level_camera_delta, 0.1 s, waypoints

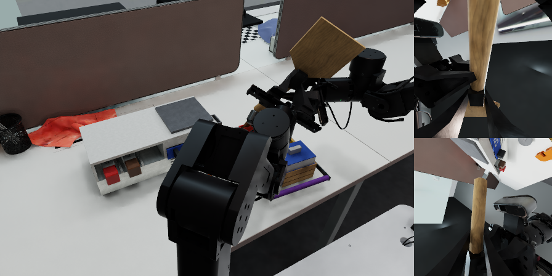R 180 362 590, -100 1 -4, 4 44 -90, 23. L 189 327 568, 36 -34 87, -86 -48 17, 26. Camera 631, 0 65 76, 100 0 0

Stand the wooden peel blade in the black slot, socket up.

R499513503496502495477 L511481490507508498474
